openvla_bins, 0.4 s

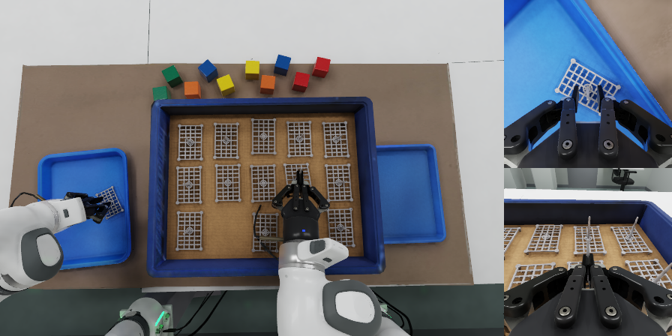R 115 21 592, 8 -85 53, 100 7 -5, 4. L -491 114 809, 12 -5 99, 84 54 -7, 30. Camera 868, 0 -12 -99

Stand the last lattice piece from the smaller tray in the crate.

129 128 129 129 128 128 1 128 128 130 127 128 128 88
